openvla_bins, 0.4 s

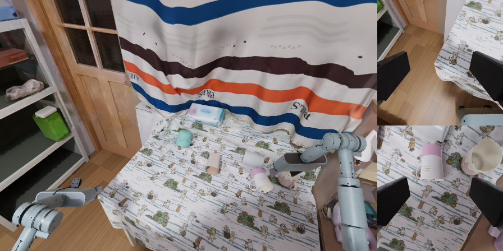R 416 212 797, -4 54 84, 100 -1 5, 88. L -426 269 760, -3 15 99, 100 2 3, 88. Base. Camera 851, 3 -77 -64

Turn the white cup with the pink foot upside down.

128 128 128 128 128 128 254 128 128 128 128 128 128 255 143 124 132
